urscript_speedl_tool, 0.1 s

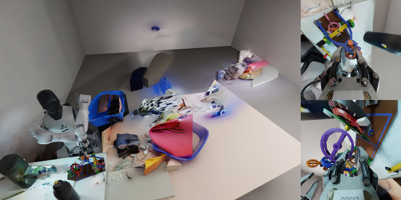R -714 1476 845, 23 59 -77, -19 81 56, 20. L -629 1347 842, 18 86 -48, -9 -47 -88, 29. Camera 1658, 0 62 78, 100 0 0

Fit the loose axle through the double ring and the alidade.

speedl(in_tool([0.002, 0.002, -0.030, 0.00, 0.00, 0.00]), a=5) # right
rq_move(212) # right
speedl(in_tool([-0.006, -0.001, -0.013, 0.00, 0.00, 0.00]), a=5) # left
rq_move(193) # left
